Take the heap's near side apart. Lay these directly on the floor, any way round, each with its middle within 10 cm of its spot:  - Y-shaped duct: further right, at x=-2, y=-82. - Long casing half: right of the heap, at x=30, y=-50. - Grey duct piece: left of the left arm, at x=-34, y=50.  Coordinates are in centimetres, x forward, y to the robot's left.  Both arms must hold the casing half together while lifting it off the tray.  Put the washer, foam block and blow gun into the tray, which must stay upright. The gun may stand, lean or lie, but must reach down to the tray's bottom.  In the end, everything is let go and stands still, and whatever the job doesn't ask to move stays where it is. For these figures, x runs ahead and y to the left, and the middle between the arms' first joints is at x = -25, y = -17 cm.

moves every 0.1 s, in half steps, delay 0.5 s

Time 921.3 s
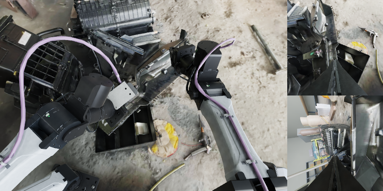C567 R523624347464536586511593465000 L483631296544578544563508422000

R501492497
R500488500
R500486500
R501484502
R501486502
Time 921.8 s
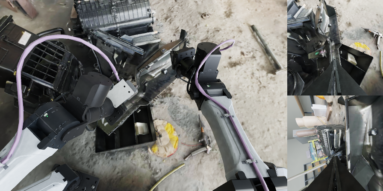C567 R524628346465542584512591460000 L482630297541578547564512424000

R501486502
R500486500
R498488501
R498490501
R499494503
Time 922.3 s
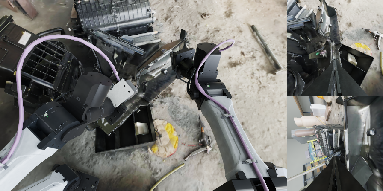C567 R524628345465542584513591460000 L482630297541577548565512425000

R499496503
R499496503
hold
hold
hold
